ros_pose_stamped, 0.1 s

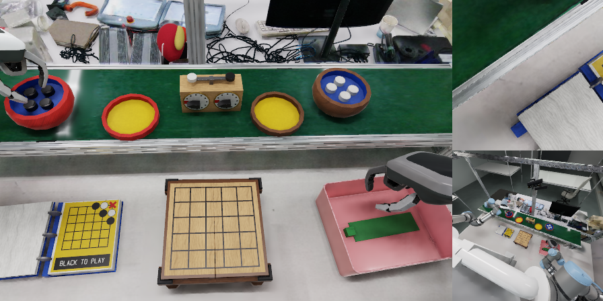R 439 -430 -12, -10 58 -81, 99 7 -7, 35, tips -35 105 202, -33 156 203, -24 122 123, -45 121 109, -64 116 91. L 682 362 116, -26 -45 -85, 91 -40 -7, 44, tips 39 101 198, 35 159 200, 26 121 120, 47 120 105, 66 113 87. Camera 194 -24 623, 52 -8 -85, -7 -100 5
right_pose: {position: {x: 0.4389, y: -0.4300, z: -0.0123}, orientation: {x: -0.656, y: -0.689, z: -0.182, w: 0.248}}
right_gripper: {position: 0.0354}
right_thumb: {thumb_x: -0.0351, thumb_y: 0.1049, thumb_z: 0.2019}
right_index: {index_x: -0.0332, index_y: 0.1558, index_z: 0.2032}
right_middle: {middle_x: -0.0243, middle_y: 0.1218, middle_z: 0.1232}
right_ring: {ring_x: -0.0455, ring_y: 0.1212, ring_z: 0.1088}
right_little: {little_x: -0.0640, little_y: 0.1156, little_z: 0.0910}
left_pose: {position: {x: 0.6816, y: 0.3618, z: 0.1160}, orientation: {x: 0.801, y: 0.533, z: -0.245, w: 0.120}}
left_gripper: {position: 0.0437}
left_thumb: {thumb_x: 0.0394, thumb_y: 0.1013, thumb_z: 0.1985}
left_index: {index_x: 0.0353, index_y: 0.1590, index_z: 0.2002}
left_middle: {middle_x: 0.0262, middle_y: 0.1211, middle_z: 0.1196}
left_ring: {ring_x: 0.0473, ring_y: 0.1197, ring_z: 0.1050}
left_little: {little_x: 0.0657, little_y: 0.1132, little_z: 0.0873}

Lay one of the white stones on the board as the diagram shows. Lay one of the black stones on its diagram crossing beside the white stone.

right_pose: {position: {x: 0.4884, y: -0.4297, z: 0.0484}, orientation: {x: -0.659, y: -0.681, z: -0.194, w: 0.252}}
right_gripper: {position: 0.0447}
right_index: {index_x: -0.0333, index_y: 0.1555, index_z: 0.2030}
right_middle: {middle_x: -0.0242, middle_y: 0.1218, middle_z: 0.1231}
left_pose: {position: {x: 0.6892, y: 0.3541, z: 0.1051}, orientation: {x: 0.797, y: 0.531, z: -0.259, w: 0.127}}
left_gripper: {position: 0.0436}
left_thumb: {thumb_x: 0.0395, thumb_y: 0.1018, thumb_z: 0.1982}
left_index: {index_x: 0.0353, index_y: 0.1588, index_z: 0.2002}
left_ring: {ring_x: 0.0473, ring_y: 0.1196, ring_z: 0.1050}
left_little: {little_x: 0.0657, little_y: 0.1133, little_z: 0.0872}
